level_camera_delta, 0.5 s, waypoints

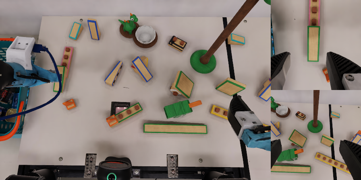R 259 374 82, -2 65 76, 100 -1 3, 94. L -289 571 212, 2 94 34, 100 1 -8, 58. Camera 690, 0 96 28, 100 0 0

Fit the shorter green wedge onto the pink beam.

L510589532489501500499
